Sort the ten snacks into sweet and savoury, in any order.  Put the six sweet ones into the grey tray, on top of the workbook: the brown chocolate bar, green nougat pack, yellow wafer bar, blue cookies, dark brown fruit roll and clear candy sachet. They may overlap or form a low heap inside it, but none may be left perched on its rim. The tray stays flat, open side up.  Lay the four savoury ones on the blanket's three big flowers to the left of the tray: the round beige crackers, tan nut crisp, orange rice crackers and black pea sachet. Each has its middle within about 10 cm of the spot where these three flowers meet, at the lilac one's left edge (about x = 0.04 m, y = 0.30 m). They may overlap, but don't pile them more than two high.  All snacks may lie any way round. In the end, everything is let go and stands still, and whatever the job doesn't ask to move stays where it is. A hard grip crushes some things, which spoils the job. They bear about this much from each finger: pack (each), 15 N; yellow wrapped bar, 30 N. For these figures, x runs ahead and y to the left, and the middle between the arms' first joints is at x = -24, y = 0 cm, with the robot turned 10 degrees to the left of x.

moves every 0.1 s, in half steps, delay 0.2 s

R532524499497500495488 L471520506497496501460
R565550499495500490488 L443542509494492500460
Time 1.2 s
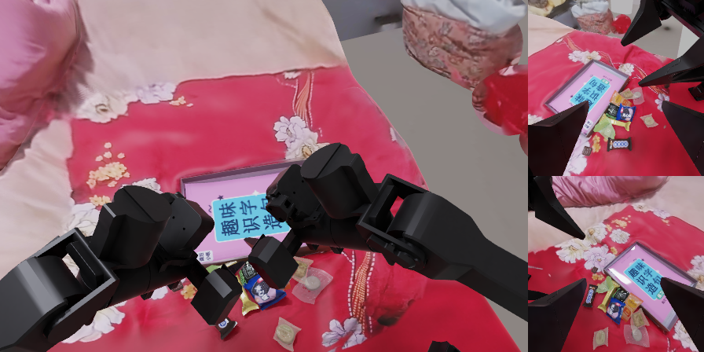C555 R495635326436564543556500583087 L479635314556564552568500427086

R585586497482500471500 L424564514475470505470
R585610495468500455500 L422576516460450507492
R568628496460500441500 L433580515451438508509
R551638497457498434500 L447582515450436507500
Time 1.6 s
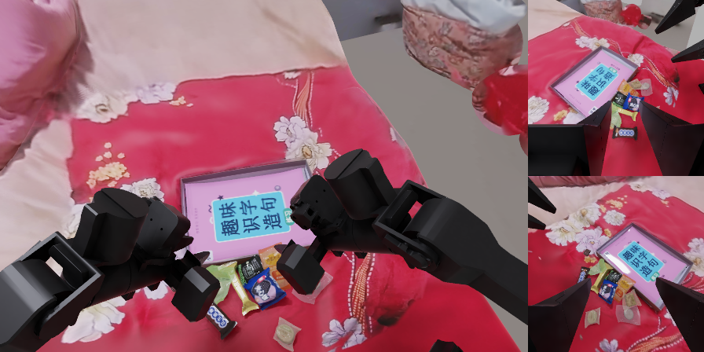C555 R507647326445575537556500583075 L468644316548571552577494437038

R533640496459498437500 L462580513451438508500
R526634498461498442500 L467580513451438508500
R517610499471500458500 L471582514451438508500
R513586500482500471500 L476582516451438508500
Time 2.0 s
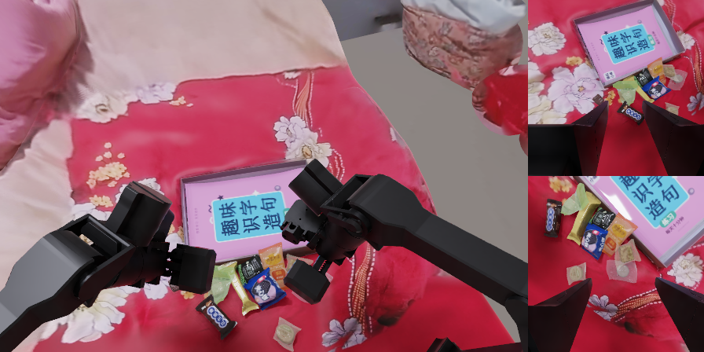C555 R517674324483598511555500583074 L458660319521589539597485481039

R508546500492500485500 L479588514453438509500
R502514501 L481592515454438507500
L483582514463452505500
L486568512472464504500
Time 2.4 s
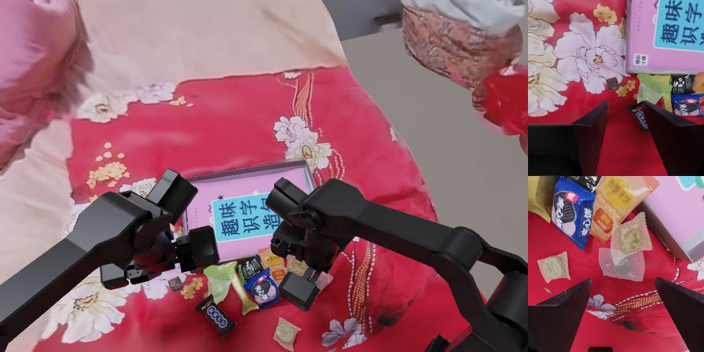C555 R520689324501600499555500584074 L453677322502599513596494528039

L494536506485482502500
L497512501496494501500
hold
hold
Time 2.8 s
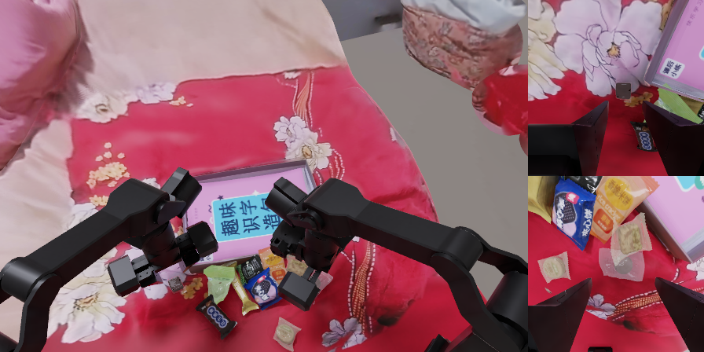C555 R520688324501600499555500584074 L450689324498600496587503549039

hold
hold
R499528504 L501526498500502500500
R500556506 L500556500500504500500
R501560503 L500560500
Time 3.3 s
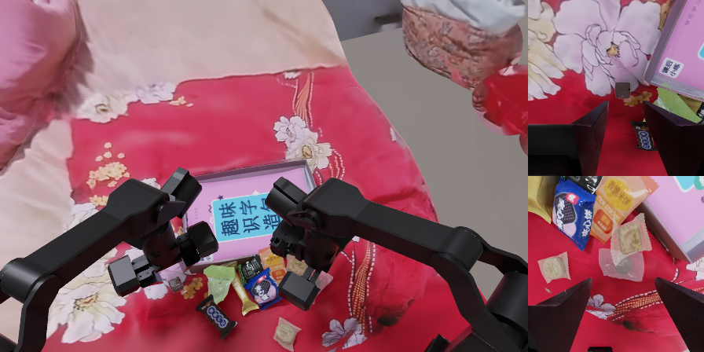C555 R519689324501600499555500584074 L451689323499600496588503548039

R500550500 L502550501
R499534502 L502532501
R500522500 L500522500
R500516500 L501516503
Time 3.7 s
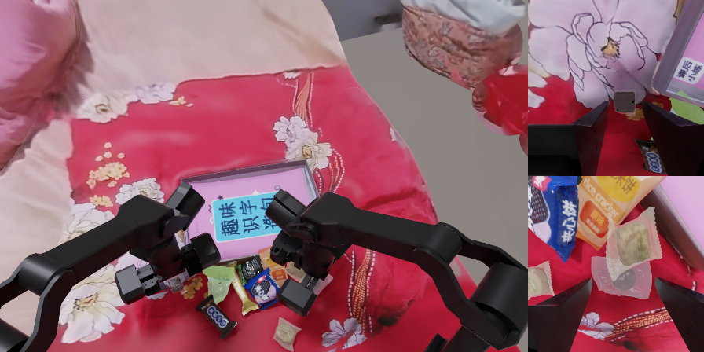C555 R520699325501600499555500584074 L451699323499600496588503547039

R500518500 L501518503
R500510500 L500510500
hold
hold
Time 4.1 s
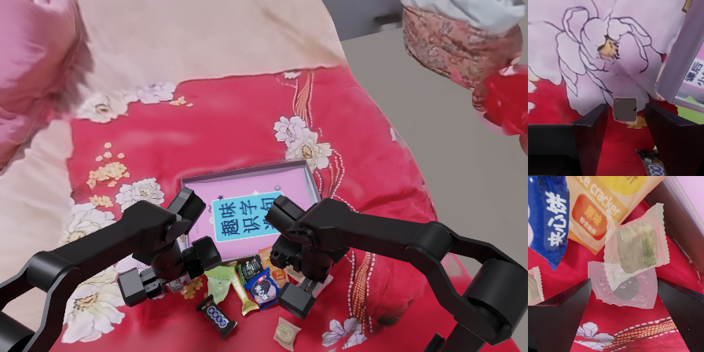C555 R520703325502600499555500584074 L451702323499600497588503546039

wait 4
R501502498500500500495 L502502501498500499495
R501502498500500500495 L502502501498500499495
R500500500500500500494 L500502500500500500494
R500502500500500500494 L499502497500500500494
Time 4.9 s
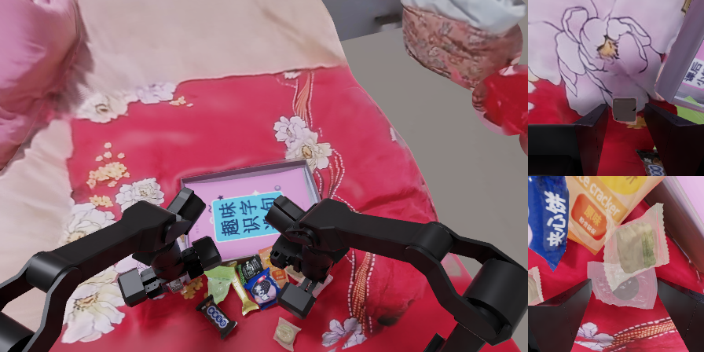C555 R520703325502600499555500584070 L451702324500600497589502547034

R500502500499500502495 L499502497500500500494
R503502499500500500494 L500502500500500500494
R499496497499500502494 L497502497497500501494
R501496498500500500495 L498502499500500500494
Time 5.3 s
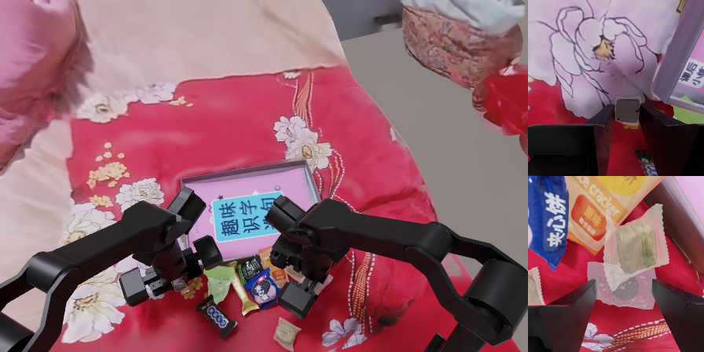C555 R520703325501600499555500584060 L452703324500600497589501546025

R500496500500500500494 L498502499500500500494
R497498501502500501495 L499502497499500502495
R497498501499500502495 L498502499499500502495
R500498500499500502507 L499502497500500500507
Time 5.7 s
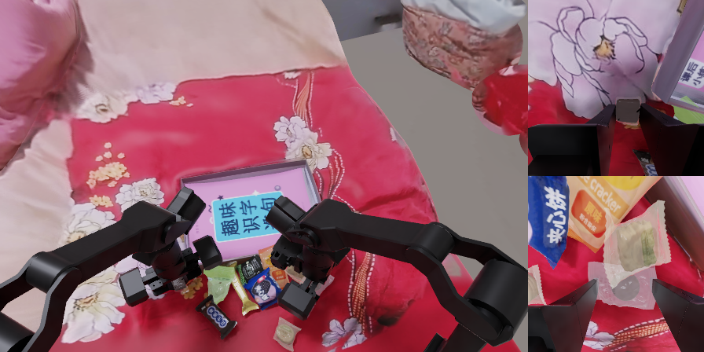C555 R520703324502600499555500584058 L452703324500600497589501546021

hold
hold
hold
hold
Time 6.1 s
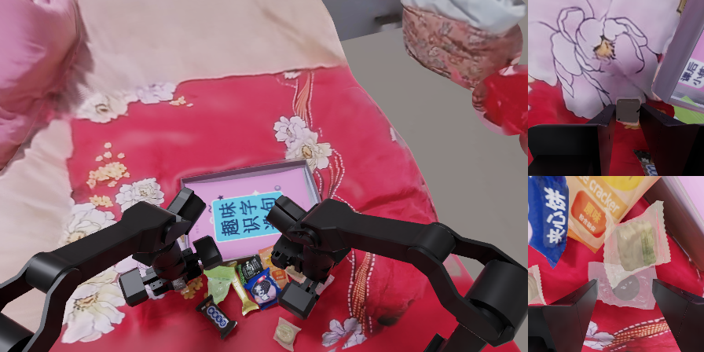C555 R520703324501600499555500584058 L452703324500600498589501546021

R516482488 L500466500
R537466476 L498434499
R532430485 L506404529503484497500
R520400498 L513394559506470494500
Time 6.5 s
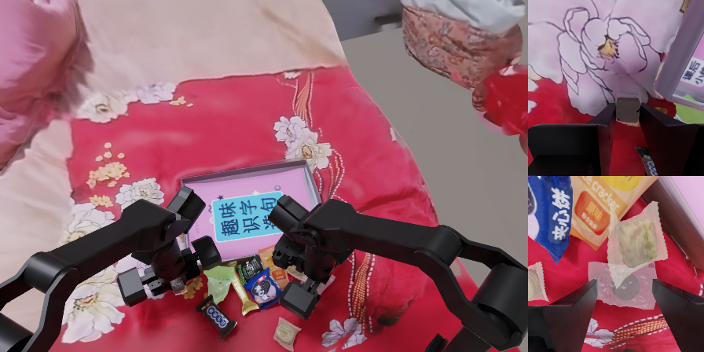C555 R522700323500600500555500584058 L451700323499600496589503546021

R490416553502498501500 L523428601509452490500
R473454594502494501500 L527468628511444491500
R461482620504494501500 L532488642512438489500
R460490622504492501500 L531488644512436489500
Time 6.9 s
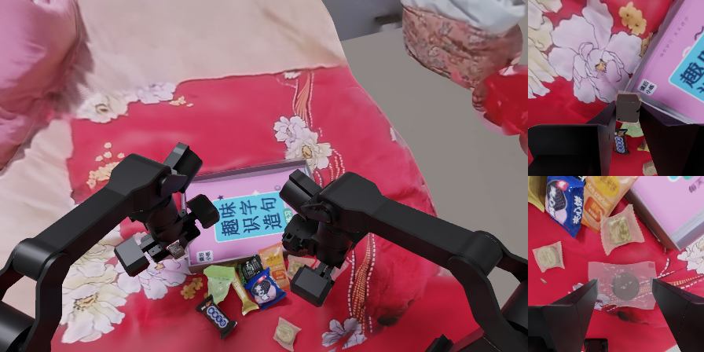C555 R523685328501600499554500584058 L453684337502600500575499566021

R458494623504492501500 L529504637515442486500
R458494623504492501500 L527524628517446486500
R458496621503492503500 L518554579509466492500
R460496622506492502500 L509570532499482497500
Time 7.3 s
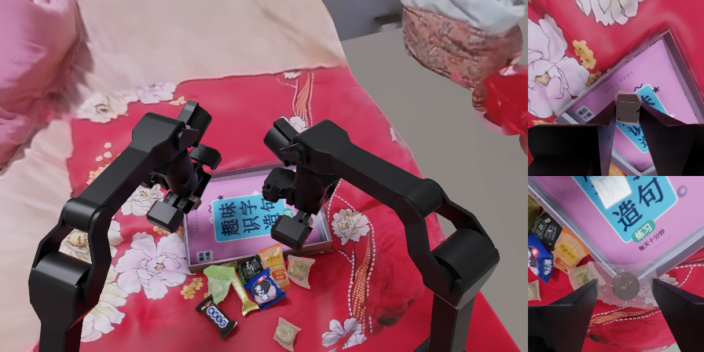C555 R515683353499600501550499587058 L459686365506599510541489590021

R465524606504494501500 L505564506496494499500
R472550592504494501500 L504544501
R483568549 L504516501
R495570517 L504502501
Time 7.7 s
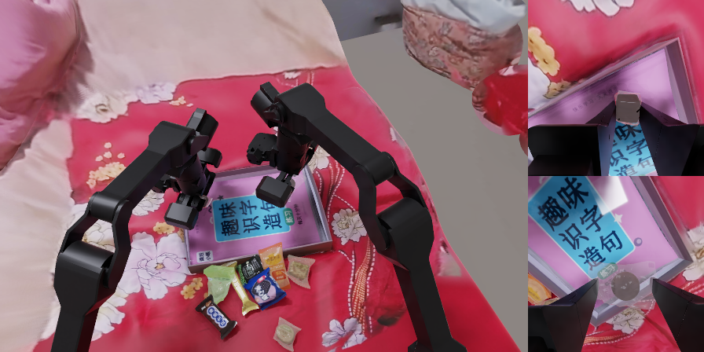C555 R507686375498600504546498589058 L460700371505599510529489595021

R500556500 L504494501
R502540501 L504494501
R500520500 L503492505
R500506500 L504494501
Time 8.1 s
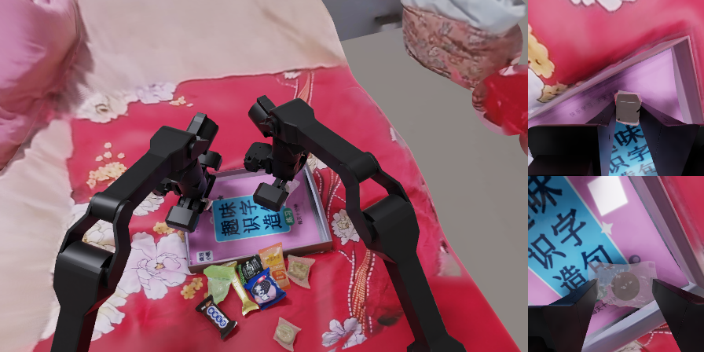C555 R506699379498600504544497590058 L460701371505599511529488595021

L501496503
hold
hold
hold
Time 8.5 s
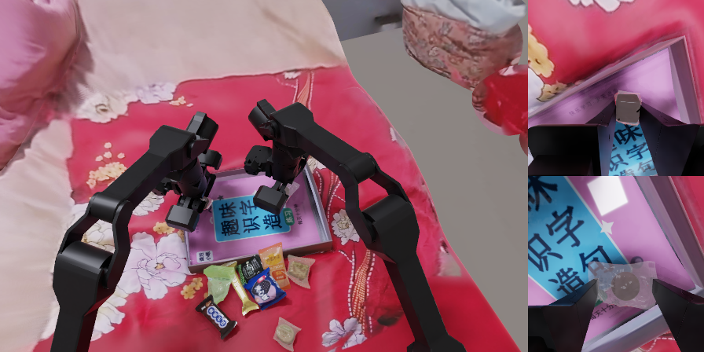C555 R506700379498600504544497590058 L460701372506599511529487595021

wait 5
R499498502500500500514 L500496500500500500527
R501496503500500500513 L501496498500500500527
R499464502500500500507 L500462500502500501517
R501436498 L499434497
R528416492498510499500 L507424463499510502500
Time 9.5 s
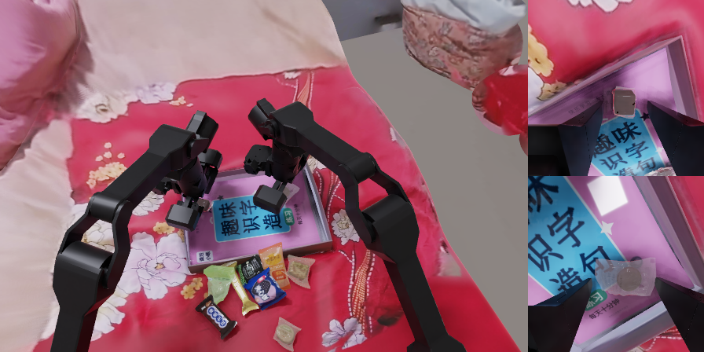C555 R506699380497600504544497590071 L460699372506599512529487595050

R557414484497522501500 L514434427497518501500
R595446477497532501500 L520468395497524503500
R614480468498536499500 L521496379497526503500
R623496467496540499500 L521512370497530503500
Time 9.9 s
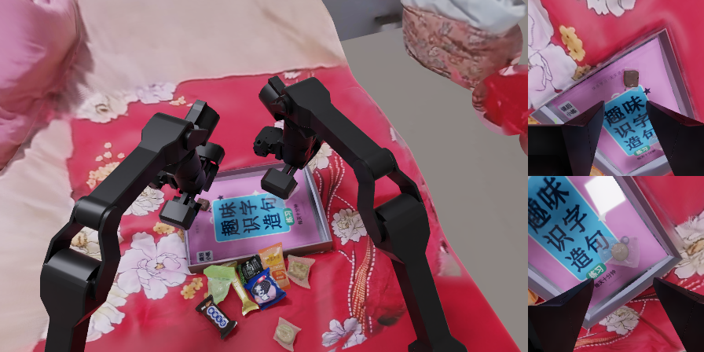C555 R514683377498600503553498585069 L462686363506599511537488592048

R621496466496542499500 L522514369497532503500
R621492466497542501500 L521510370497532503500
R621496466496544501500 L521512370497530503500
R621494466496542501500 L521512379497526503500
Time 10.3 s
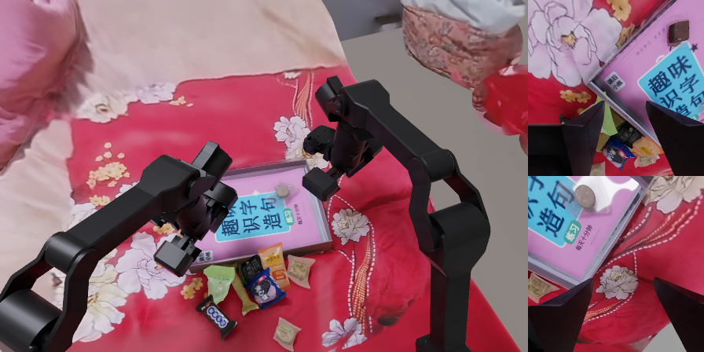C555 R538681371499600501574499567069 L466686337506600507555490583048

R621494466496542499500 L520510383497524503500
R617494467496536499500 L517506405497516501500
R613494468498532499500 L510506426499512502500
R589496475498522499500 L506504462
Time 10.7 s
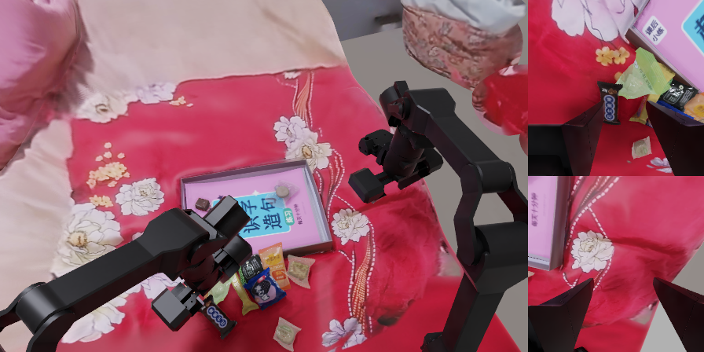C555 R563680364500600499590501543069 L471688313506600504570493571048

R571496480498516499500 L502502488
R535496490
R510498495
hold
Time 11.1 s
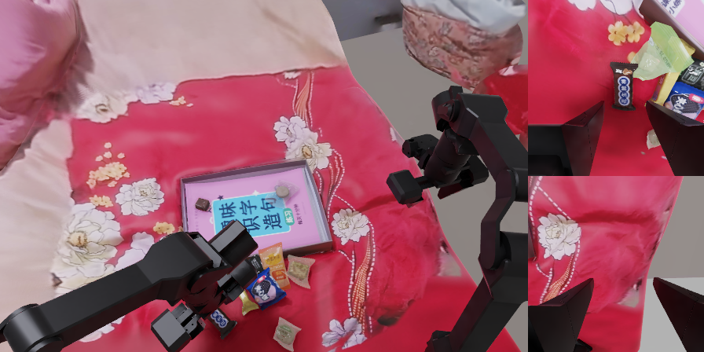C555 R579679359500600498596501529069 L472688306505600504572493569048

hold
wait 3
L501530503498502499500
L502558507499506497500
L503560503
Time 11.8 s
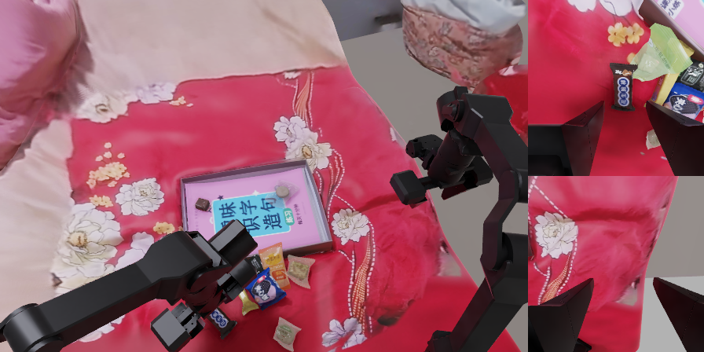C555 R580679359500600498596501528069 L472689306505600504572493569048

L501544503
L504530501
L502526501
L503514499
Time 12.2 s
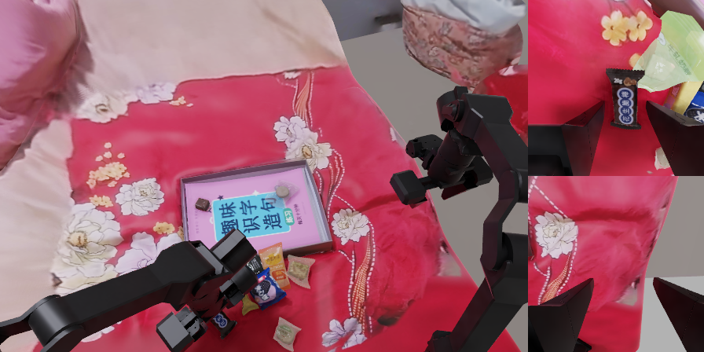C555 R580679359500600498596501528069 L472699307506600504574493567048

L501506498
hold
hold
hold
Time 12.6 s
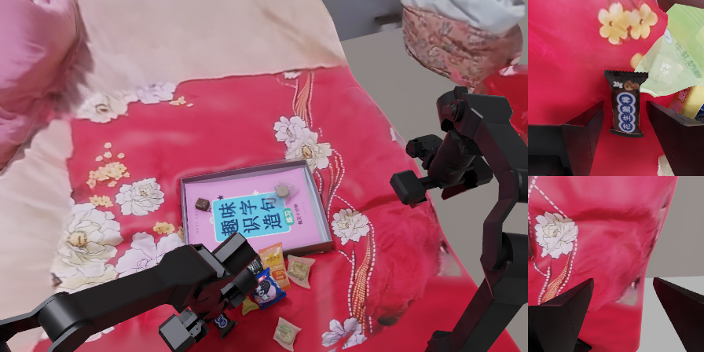C555 R580679359500600498596501528069 L472701307506600504574493567048

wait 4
L500500500502500501495
L500500500500500500495
L498500499500500500495
L500500500500500500495
L500500500500500500495
L500500500500500500495
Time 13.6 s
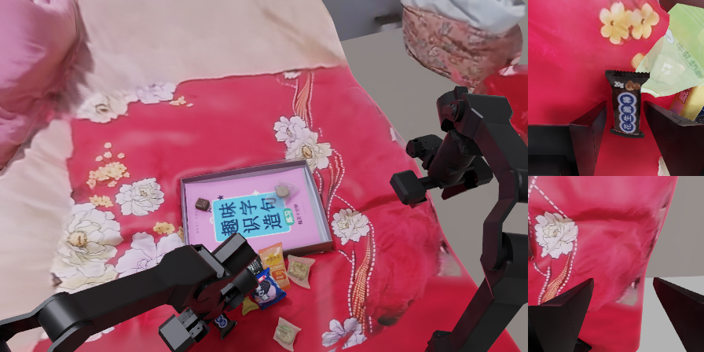C555 R580679359500600498596501528069 L472702307506600503574493567039

L500500500500500500495
L500500500500500500495
L499500502500500500507
hold
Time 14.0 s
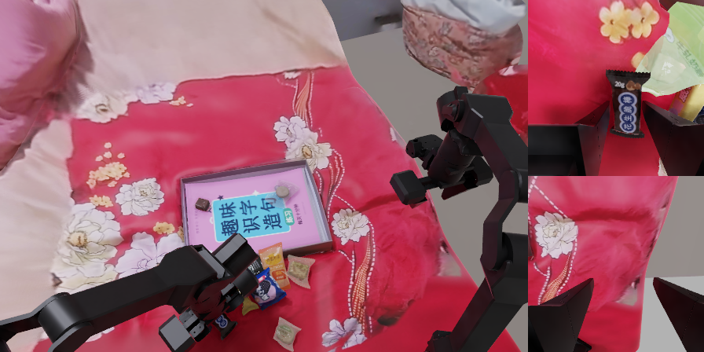C555 R580679359500600498596501528069 L472702307506600503574493567036

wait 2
L500468500
L500436500
L502410528499506502500
L500404554499510504500
L499436598499516504500
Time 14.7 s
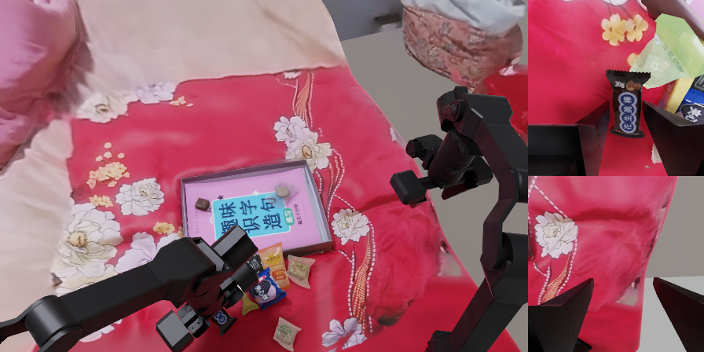C555 R580679359500600498596501528069 L472694308506600503574494567036

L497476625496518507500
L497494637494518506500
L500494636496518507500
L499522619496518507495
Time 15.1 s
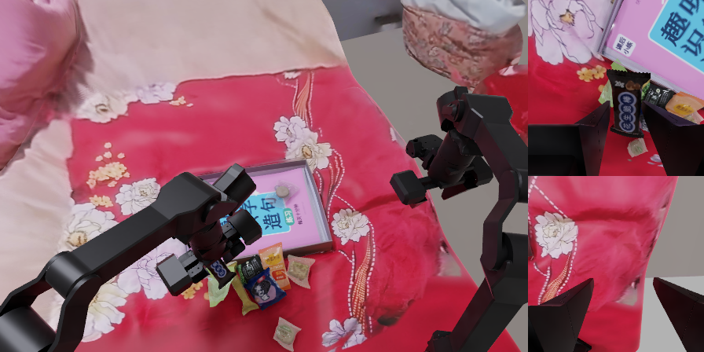C555 R580679359500600498596501528069 L472684329503600500581498559031

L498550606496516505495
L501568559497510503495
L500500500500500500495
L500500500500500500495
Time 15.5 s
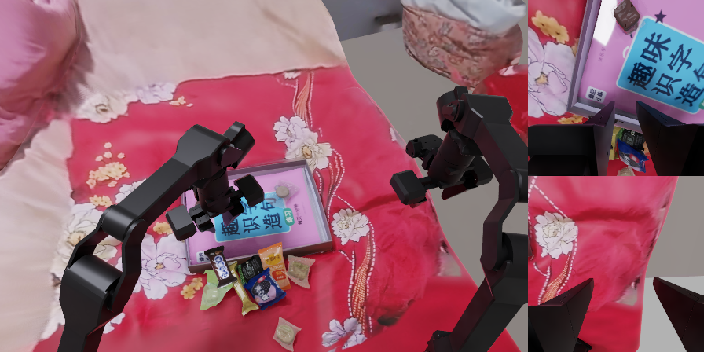C555 R580679359500600498596501528069 L472690351499600495587503550023

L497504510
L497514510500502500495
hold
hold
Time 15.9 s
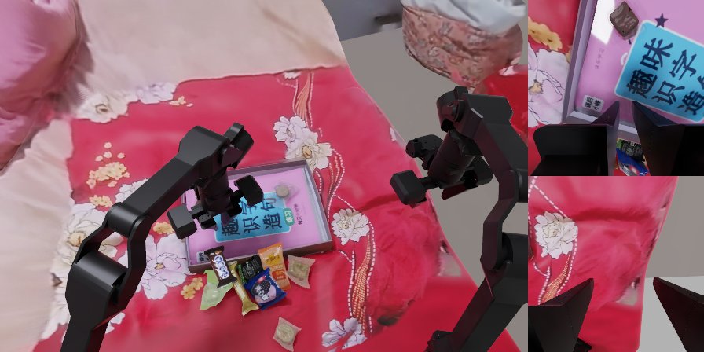C555 R580679359500600498596501528069 L471692352499600495587503549015

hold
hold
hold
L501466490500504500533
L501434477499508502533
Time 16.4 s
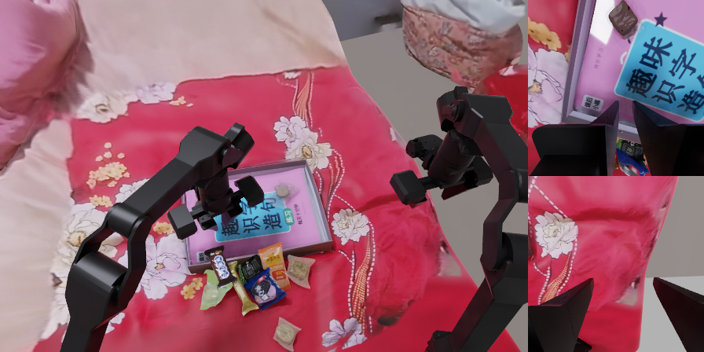C555 R580679359500600498596501528069 L472692352499600495587503549015

L506448435500516500520
L510480394500522500500
L509506396499518502500
L506506418500512500500
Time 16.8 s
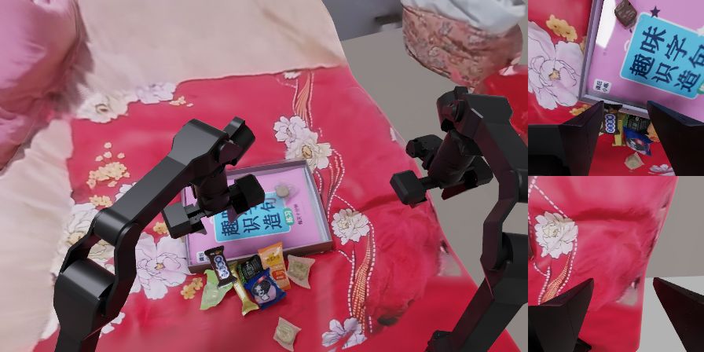C555 R580679359500600498596501528069 L472683343498600496590503543049

L502500461501506498500
L500504487
hold
hold
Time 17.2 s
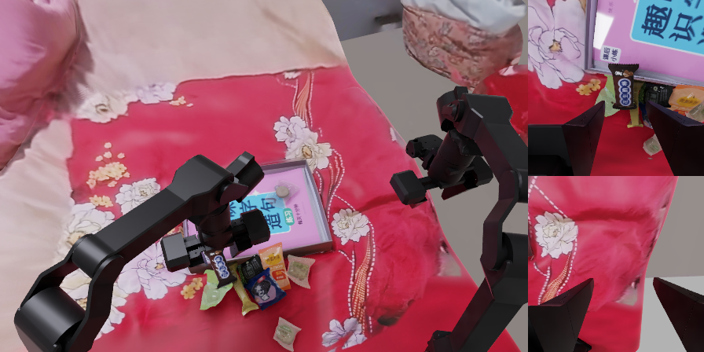C555 R580679359500600498596501528069 L473683329498600495594504535047

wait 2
L502528501
L503552505
L501554503502500501500
L499540502
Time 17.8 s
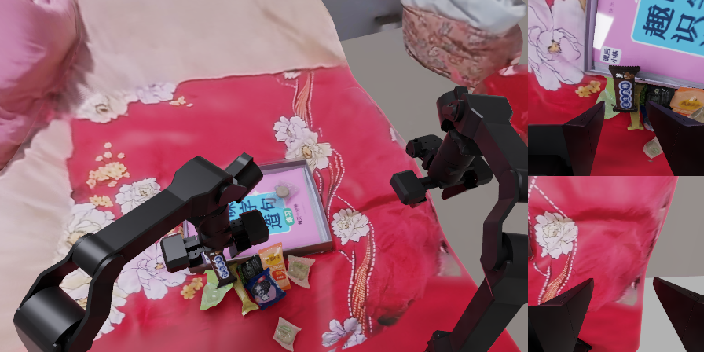C555 R580679359500600498596501528069 L473687330498600496593503535047

L499526502
L499522502
L500514500
L498506499
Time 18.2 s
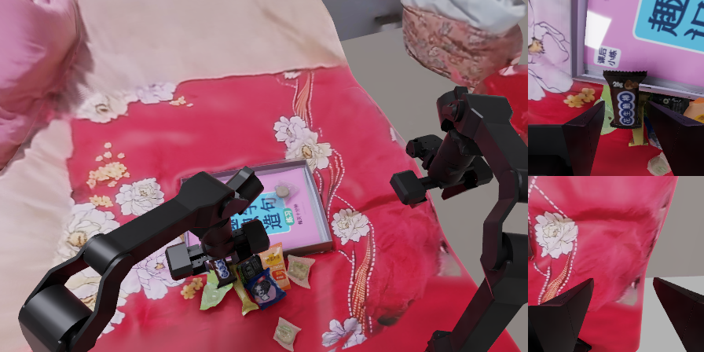C555 R580679359500600498596501528069 L473694330498600496594503535047

hold
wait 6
L500500500500500500495
L500500500500500500495
L500500500500500500494
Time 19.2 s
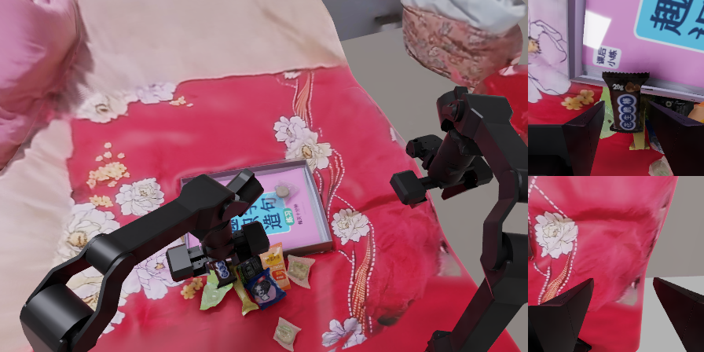C555 R580679359500600498596501528069 L473696330498600496594503535046

L499500502500500500494
L500500500500500500494
L500500500500500500494
L500500500500500500495
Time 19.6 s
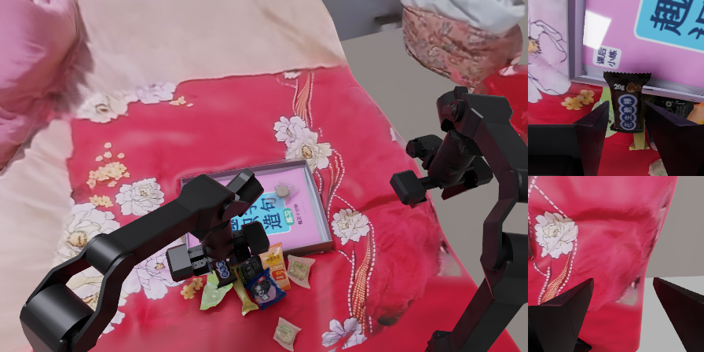C555 R580679359500600498596501528069 L473696330498600496594503535037

L500502500500500500495
L500500500500500500507
hold
hold
hold
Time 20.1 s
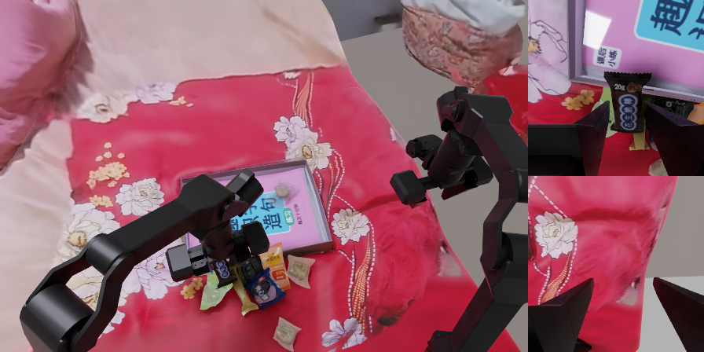C555 R580679359500600498596501528069 L473696330498600496594503535036

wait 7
L499470502500498500500
L499438502
L498430546500492500500
L494440588500484500500
L492490608500482500500
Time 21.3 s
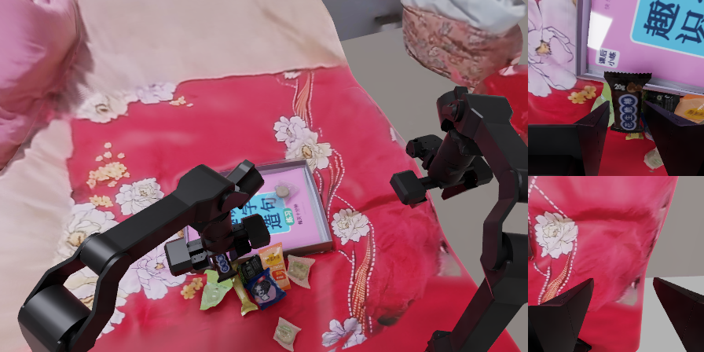C555 R580679359500600498596501528069 L474688332498600496593503536036

L491536602500482500500
L496568560500488500500
L498576520
L502562501
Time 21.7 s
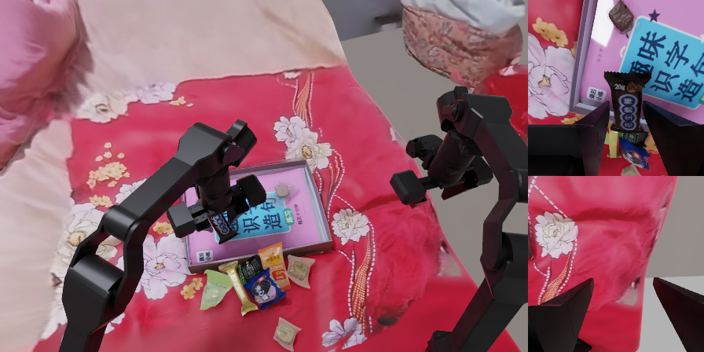C555 R580679359500600498596501528069 L472689351498600496588503547036

L499544502
L498522499
L497508497
hold
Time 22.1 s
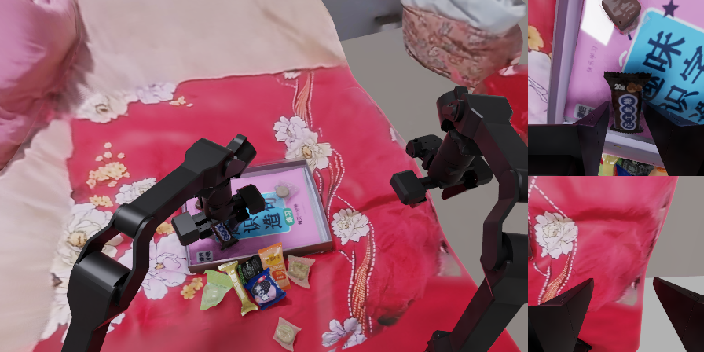C555 R580679359500600498596501528069 L472700352498600496588503548036

hold
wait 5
L500498500500500500525
L502496501500500500525
L500464500500502500516
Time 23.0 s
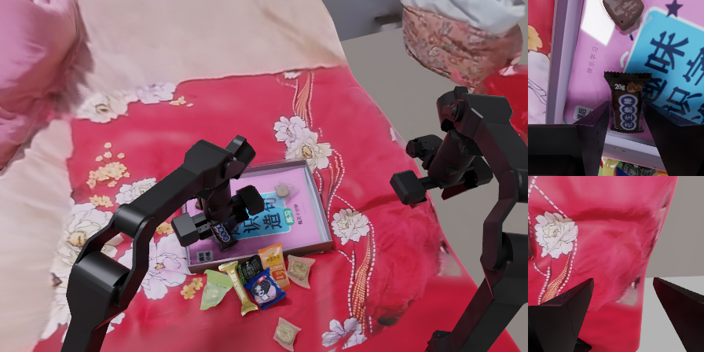C555 R580679359500600498596501528069 L472700352498600496588503548041

L501436498500504500500
L495432463500532492500
L492440431501558484500
L489476409500572479500
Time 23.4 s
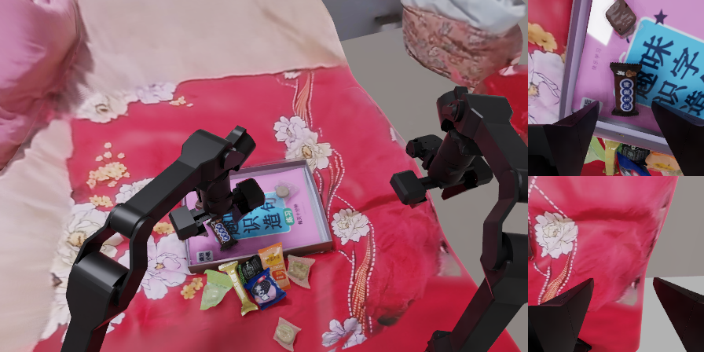C555 R580679359500600498596501528069 L472692351499600496589503545061

L488502402499572477500
L487514400500572479500
L488514398500570479500
L489510413501554484500
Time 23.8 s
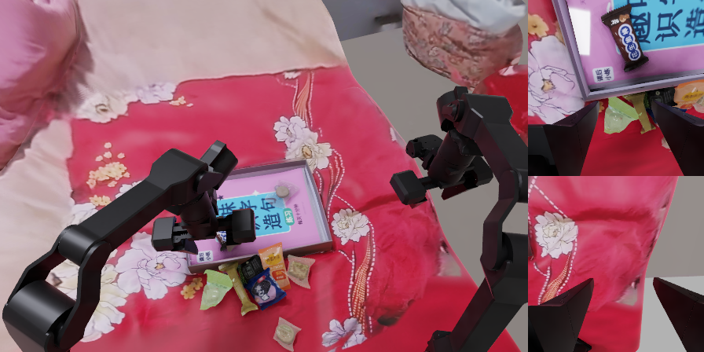C555 R580679359500600498596501528069 L469687333512599493599488499061

L491510428502538488500
L497504463502516494500
L499502489
hold
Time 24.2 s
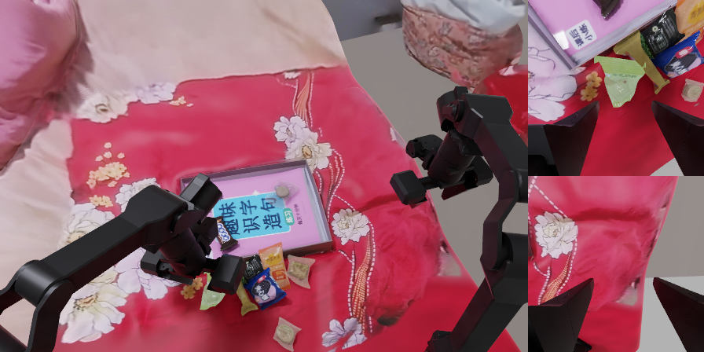C555 R580679359500600498596501528069 L467688317520597488592477467061

hold
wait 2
L505526512501492504500
L511552524501482509500
L512554516500486506500
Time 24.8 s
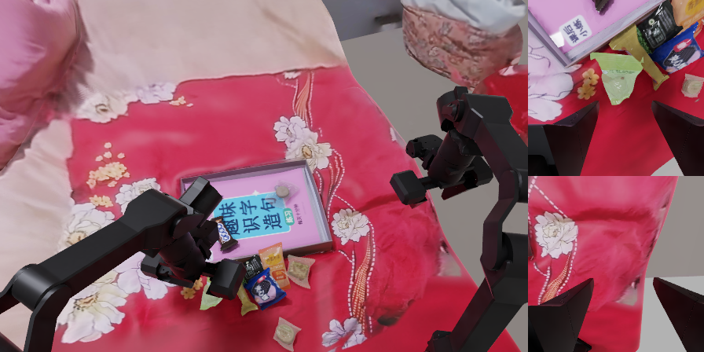C555 R580679359500600498596501528069 L468689316520597488591477466061

L508546502499494502500
L505532497
L505528497
L503514499
